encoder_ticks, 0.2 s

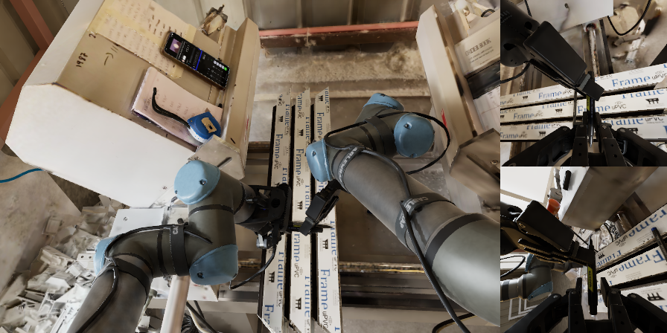R joints -66 -115 -91 -97 138 -51, 448 26 277, -61 54 -57, 55 -23 -80, 32. L joints -79 -81 -129 -50 63 107, 451 72 277, 22 -44 -87, -95 11 -29, 13. Camera 3 9 1060, 61 16 -78, 9 -99 -13
1301,744,1011,949,3619,1467,32,1144,1130,579,1482,2765,3270,13

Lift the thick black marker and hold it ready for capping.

1302,744,1011,949,3619,1469,0,1144,1130,579,1483,2765,3269,0
